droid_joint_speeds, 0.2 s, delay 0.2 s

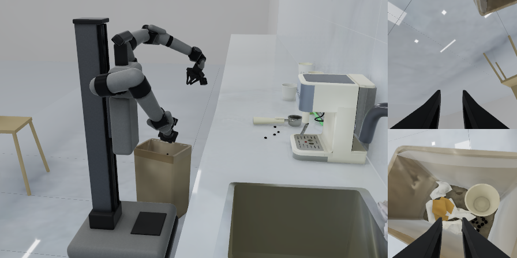R joints -13 -28 -100 -53 44 31 4, 121 377 -265, -15 68 -72, 96 -8 -28, 22. L joints -100 72 -112 -74 1 33 -87, 225 588 33, -48 26 -84, -69 -71 17, 23. Camera 484 -1691 573, -9 93 -34, 99 10 0

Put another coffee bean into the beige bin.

[-0.80, 0.46, 0.33, -0.88, 0.29, 0.35, 0.00, 0.73, 0.00, 0.00, 0.00, 0.00, 0.00, 0.00, 0.00, 0.72]
